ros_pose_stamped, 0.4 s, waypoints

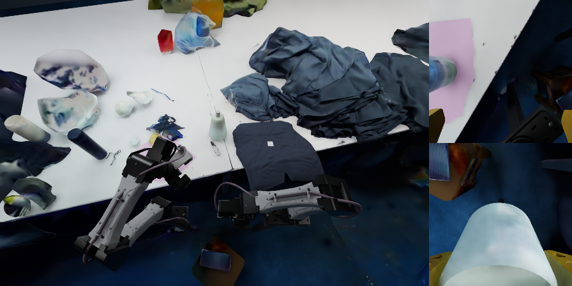R -2 -63 48, 1 2 -100, 100 -5 1, 70. L 141 200 196, 27 -24 -93, -71 -71 -2, 93. Camera -122 35 905, 49 2 -87, 1 -100 -2
right_pose: {position: {x: -0.0016, y: -0.0625, z: 0.0480}, orientation: {x: -0.725, y: -0.689, z: -0.011, w: 0.004}}
right_gripper: {position: 0.0697}
left_pose: {position: {x: 0.1415, y: 0.1997, z: 0.1958}, orientation: {x: 0.907, y: -0.378, z: 0.172, w: 0.060}}
left_gripper: {position: 0.0931}

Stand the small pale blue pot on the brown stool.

right_pose: {position: {x: -0.0845, y: -0.0171, z: -0.0325}, orientation: {x: -0.630, y: -0.777, z: 0.004, w: -0.007}}
right_gripper: {position: 0.0295}
left_pose: {position: {x: 0.2034, y: 0.2822, z: 0.2396}, orientation: {x: 0.918, y: -0.268, z: 0.281, w: 0.086}}
left_gripper: {position: 0.0940}
